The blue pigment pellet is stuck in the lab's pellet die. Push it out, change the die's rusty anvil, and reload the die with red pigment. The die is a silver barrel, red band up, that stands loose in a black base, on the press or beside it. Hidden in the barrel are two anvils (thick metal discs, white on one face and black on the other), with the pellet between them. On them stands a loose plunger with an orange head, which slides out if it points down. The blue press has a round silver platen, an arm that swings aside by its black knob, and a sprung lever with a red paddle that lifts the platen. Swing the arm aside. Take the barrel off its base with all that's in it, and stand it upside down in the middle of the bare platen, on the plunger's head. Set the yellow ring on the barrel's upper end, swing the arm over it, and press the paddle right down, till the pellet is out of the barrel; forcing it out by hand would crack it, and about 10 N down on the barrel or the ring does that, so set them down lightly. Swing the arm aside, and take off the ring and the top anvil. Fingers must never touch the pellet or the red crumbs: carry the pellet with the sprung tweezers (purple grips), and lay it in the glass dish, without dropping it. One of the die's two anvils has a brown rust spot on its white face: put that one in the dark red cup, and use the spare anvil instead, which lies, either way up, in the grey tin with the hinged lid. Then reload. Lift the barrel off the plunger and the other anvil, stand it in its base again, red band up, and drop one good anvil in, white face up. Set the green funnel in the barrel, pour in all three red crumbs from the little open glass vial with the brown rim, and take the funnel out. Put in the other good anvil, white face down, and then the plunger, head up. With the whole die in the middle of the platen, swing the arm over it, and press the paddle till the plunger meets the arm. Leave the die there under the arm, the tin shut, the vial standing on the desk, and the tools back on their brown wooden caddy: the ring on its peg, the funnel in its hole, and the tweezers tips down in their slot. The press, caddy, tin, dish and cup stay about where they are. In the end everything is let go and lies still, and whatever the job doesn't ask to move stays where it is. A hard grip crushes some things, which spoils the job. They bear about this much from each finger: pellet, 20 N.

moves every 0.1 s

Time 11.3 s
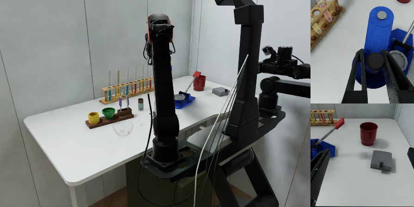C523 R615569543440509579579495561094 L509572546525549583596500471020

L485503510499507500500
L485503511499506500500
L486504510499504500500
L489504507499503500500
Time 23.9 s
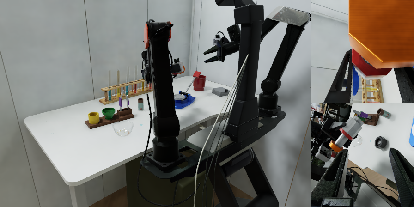C523 R559560539406533487522582553048 L523570520564509577521593471042

R478503484485488502500 L511471507519507511490
R478503484485488502500 L512471507519507510490
R478502484484488502500 L510475506516506508490
R479502483485488501500 L508478504513505507490
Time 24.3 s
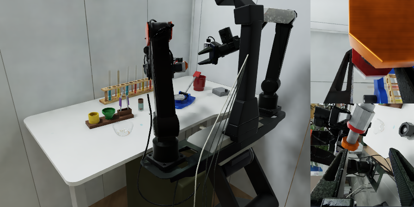C523 R550560532409524466511593535048 L527564523569504572507599488042

R479502484485488501500 L504484502508503504490
R479501483485488501500 L501487500505501501490
R479501484485488501500 L500489499504500500490
R481501485486488501500 L500489499504500500490
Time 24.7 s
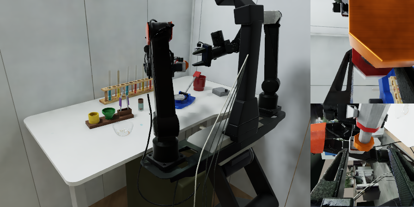C523 R543559525416513447505599515048 L528563524570503571505599491042

R486502490492492500500 L500489499504500501490
R489502492493494500500 L499490499504500501490
R490499492492494500500 L499491499503500500490
R490501493493495500500 L499493500
